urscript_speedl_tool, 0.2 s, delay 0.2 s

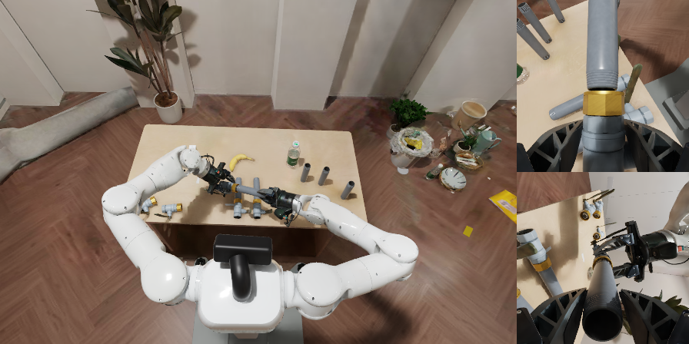R 34 1061 566, -87 31 39, -28 -95 12, 33. L -98 1112 625, 65 75 -9, -35 19 -92, 40. Camera 1273, 2 84 54, 100 -2 0

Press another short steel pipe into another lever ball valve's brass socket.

speedl(in_tool([-0.004, 0.000, 0.011, 0.00, 0.00, 0.00]), a=5) # right
rq_move(199) # right
speedl(in_tool([0.000, 0.000, 0.000, 0.00, 0.00, 0.00]), a=5) # left
rq_move(184) # left
